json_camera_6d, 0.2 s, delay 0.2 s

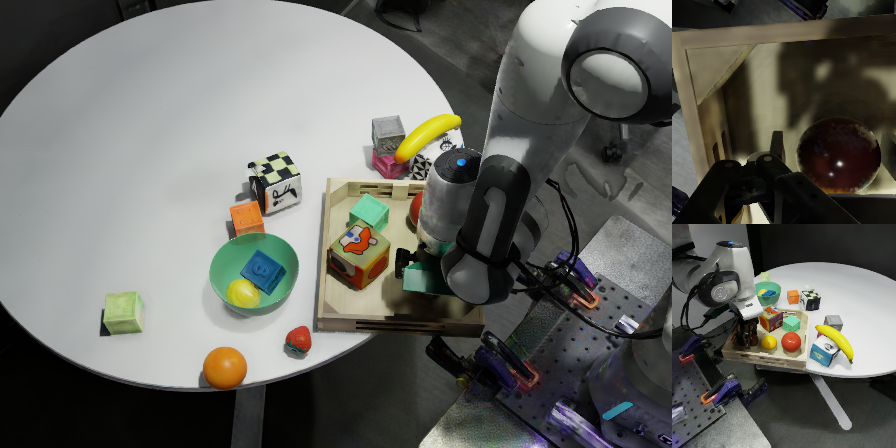R 170 114 1231, 0 57 82, -99 -11 8, 70. Camera 1110, 0 -56 -83
{"arm": {"position": [0.170, 0.114, 1.231], "rotation": [-0.137, 0.815, -0.563, -0.991, -0.111, 0.080], "gripper": 0.070}}

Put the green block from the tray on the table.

{"arm": {"position": [0.170, 0.112, 1.229], "rotation": [-0.137, 0.815, -0.563, -0.991, -0.110, 0.082], "gripper": 0.071}}
